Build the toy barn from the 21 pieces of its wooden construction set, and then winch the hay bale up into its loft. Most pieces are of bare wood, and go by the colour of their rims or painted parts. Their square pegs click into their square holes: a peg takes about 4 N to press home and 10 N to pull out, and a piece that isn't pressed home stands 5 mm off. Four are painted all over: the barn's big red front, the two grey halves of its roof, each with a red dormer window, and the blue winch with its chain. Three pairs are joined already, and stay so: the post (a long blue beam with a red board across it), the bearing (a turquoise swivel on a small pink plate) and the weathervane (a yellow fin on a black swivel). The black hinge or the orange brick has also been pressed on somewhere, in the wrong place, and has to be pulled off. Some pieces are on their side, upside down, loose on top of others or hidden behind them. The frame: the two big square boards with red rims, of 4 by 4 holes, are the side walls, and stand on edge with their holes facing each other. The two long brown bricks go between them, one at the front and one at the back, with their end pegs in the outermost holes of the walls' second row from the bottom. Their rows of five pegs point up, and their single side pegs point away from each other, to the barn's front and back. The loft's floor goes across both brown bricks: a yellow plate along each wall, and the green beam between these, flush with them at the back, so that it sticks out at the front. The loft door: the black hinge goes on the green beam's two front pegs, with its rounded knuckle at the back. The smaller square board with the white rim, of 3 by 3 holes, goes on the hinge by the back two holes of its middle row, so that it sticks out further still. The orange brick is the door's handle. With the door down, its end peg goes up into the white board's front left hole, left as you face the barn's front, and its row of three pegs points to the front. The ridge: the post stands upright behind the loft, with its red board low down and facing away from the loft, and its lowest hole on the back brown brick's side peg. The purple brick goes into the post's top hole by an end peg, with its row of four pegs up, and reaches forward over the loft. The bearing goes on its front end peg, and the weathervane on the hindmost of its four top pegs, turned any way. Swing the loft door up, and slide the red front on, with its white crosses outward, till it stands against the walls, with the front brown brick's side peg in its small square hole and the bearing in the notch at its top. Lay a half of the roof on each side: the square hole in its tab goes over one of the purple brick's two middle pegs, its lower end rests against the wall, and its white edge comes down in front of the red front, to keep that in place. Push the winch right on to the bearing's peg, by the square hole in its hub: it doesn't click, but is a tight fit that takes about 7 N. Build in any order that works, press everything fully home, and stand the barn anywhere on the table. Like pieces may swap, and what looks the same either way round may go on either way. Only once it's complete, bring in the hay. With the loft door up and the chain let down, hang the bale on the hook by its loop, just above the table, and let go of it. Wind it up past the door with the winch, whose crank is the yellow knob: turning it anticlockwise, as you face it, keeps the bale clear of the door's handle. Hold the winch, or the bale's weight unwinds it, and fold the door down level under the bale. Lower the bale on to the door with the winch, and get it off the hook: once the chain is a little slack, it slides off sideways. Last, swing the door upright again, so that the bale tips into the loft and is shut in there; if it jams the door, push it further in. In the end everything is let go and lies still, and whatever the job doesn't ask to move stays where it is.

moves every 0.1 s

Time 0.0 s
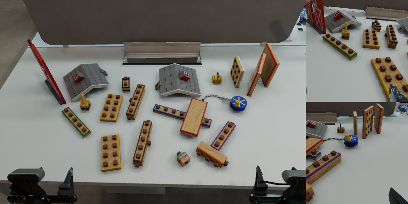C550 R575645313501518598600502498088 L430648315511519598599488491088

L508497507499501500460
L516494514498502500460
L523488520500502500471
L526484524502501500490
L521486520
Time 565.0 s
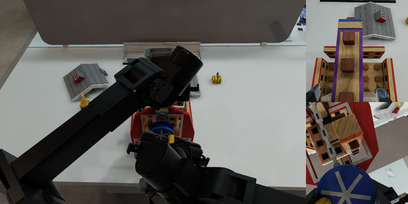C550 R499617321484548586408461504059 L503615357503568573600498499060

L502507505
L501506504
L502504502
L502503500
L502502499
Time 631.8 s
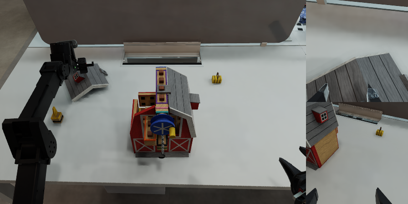C550 R574623312457533584589501546060 L415657433492558581599498511042

L499497501
L500494501
L500497500
hold
L500497500
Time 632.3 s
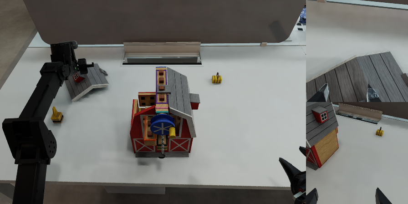C550 R574623312457533584589501546060 L415657433492558581599498511042

L500494501
L500495501
L500497500
hold
hold
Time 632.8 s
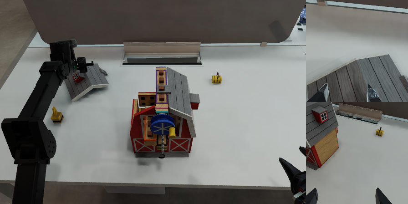C550 R574623312457533584589501546060 L415656433492557582599498511042

hold
hold
L499509501500500500468
L499515502500499499468
L500513502500499499482
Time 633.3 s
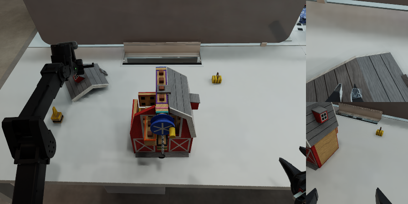C550 R574623312457533584589501546060 L415658433492557582599497512012

L500511500499500500500
L500516497497500500500
L500517496496500500500
L500512497497500500500
L500510497497500500500
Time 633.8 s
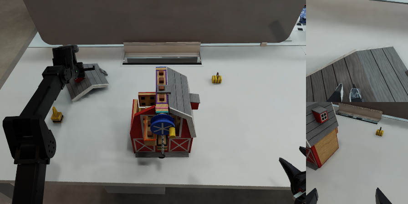C550 R574623312457533584589501546060 L415662432492559581599497512011

L501512496497500500500
L501515495496500500500
L501516494495500500500
L500514494495500500500
L500514495495500500500
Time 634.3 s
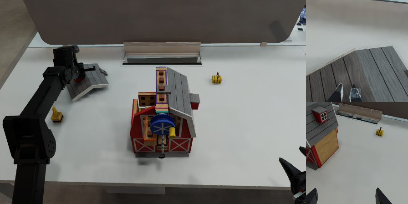C550 R574623312457533584589501546060 L415662432492558581599497512011

L500515495495500500500
L500514495495500500500
L500514496496500500500
L500513496496500500500
L500513496496500500500
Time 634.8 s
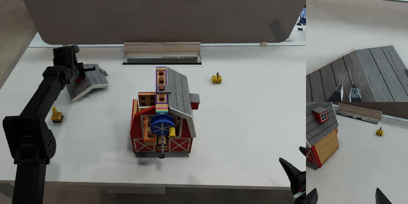C550 R574623312457533584589501546060 L415662432492559580599497512011

L500512496497500500500
L500511496497500500500
L501511496497501500500
L501511496496501499500
L501505499498501499500
